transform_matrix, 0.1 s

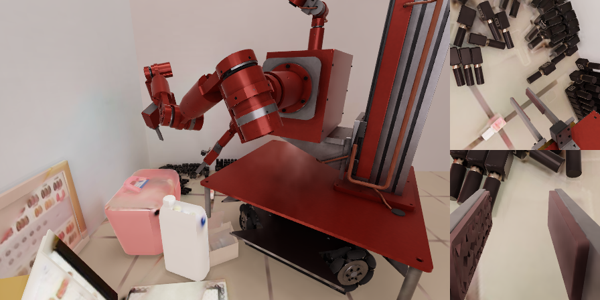R 525 -35 116, 54 31 -78, 47 -88 -2, 29. L 610 80 339, 27 -43 -86, 7 -88 47, 94. Camera -204 735 611, 55 -76 -34, -81 -59 0
right matrix: 0.697 0.466 0.545 0.525 0.350 -0.885 0.309 -0.035 0.626 -0.025 -0.780 0.116; gripper: 0.029
left matrix: 0.960 0.075 0.269 0.610 0.189 -0.882 -0.432 0.080 0.205 0.465 -0.861 0.339; gripper: 0.094

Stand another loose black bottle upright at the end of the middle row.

right matrix: 0.720 0.226 0.656 0.550 0.026 -0.954 0.299 0.001 0.693 -0.199 -0.693 0.084
left matrix: 0.960 0.074 0.269 0.610 0.189 -0.882 -0.432 0.080 0.205 0.466 -0.861 0.340
